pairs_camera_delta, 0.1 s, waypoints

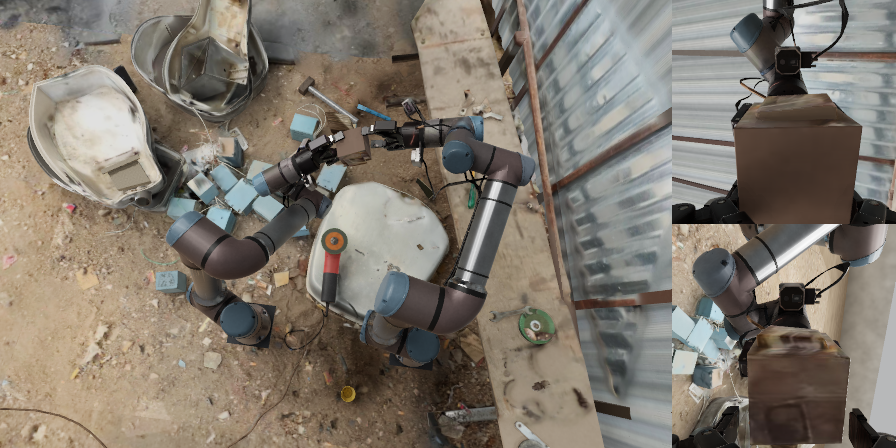R 88 -252 1187, -93 -2 37, -36 -22 -91, 88. L 33 -249 1207, 87 -42 -25, 35 18 92, 75. Camera 1615, 0 -30 -95

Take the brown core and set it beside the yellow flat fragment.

R: position x=+24 y=+0 z=-14 rotation rx=-0.2 ry=-0.2 rz=-0.3 | L: position x=+1 y=-1 z=+0 rotation rx=+0.0 ry=+0.0 rz=+0.1 grip=-40
